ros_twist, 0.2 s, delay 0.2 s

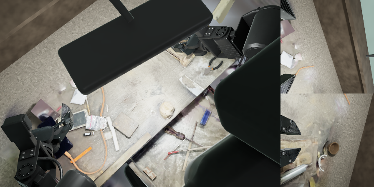R 396 -159 144, 61 19 -77, 42 -90 12, 29. L 377 329 247, 79 -22 -57, -27 -96 -1, 108. Camera 114 169 906, 23 -14 -96, -53 -85 0

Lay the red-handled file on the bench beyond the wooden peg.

right_twist: {linear: {x: -0.083, y: 0.023, z: -0.034}, angular: {x: -0.15, y: 0.14, z: 0.18}}
right_gripper: {position: 0.029}
left_twist: {linear: {x: 0.000, y: 0.000, z: 0.000}, angular: {x: 0.00, y: 0.00, z: 0.00}}
left_gripper: {position: 0.108}
